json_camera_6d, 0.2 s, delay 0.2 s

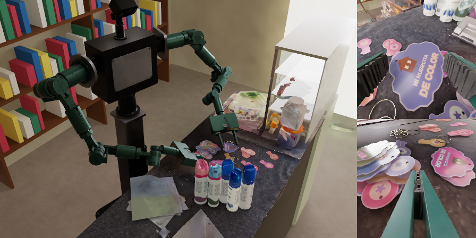R 120 205 1920, 78 22 59, 43 51 -75, 0. L 272 133 1919, 23 91 -34, -96 16 -23, 73. Base. Camera 1281, 0 -83 -56
{"right": {"position": [0.120, 0.205, 1.920], "rotation": [0.464, -0.832, -0.305, 0.427, 0.512, -0.746], "gripper": 0.000}, "left": {"position": [0.272, 0.133, 1.919], "rotation": [0.151, -0.382, -0.912, -0.961, 0.160, -0.226], "gripper": 0.073}, "base": [0.000, 0.000, 0.000]}

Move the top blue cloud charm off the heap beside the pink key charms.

{"right": {"position": [0.119, 0.209, 1.918], "rotation": [0.467, -0.831, -0.304, 0.424, 0.511, -0.747], "gripper": 0.000}, "left": {"position": [0.331, 0.160, 1.896], "rotation": [0.087, -0.343, -0.935, -0.950, 0.255, -0.182], "gripper": 0.070}, "base": [0.000, 0.000, 0.000]}
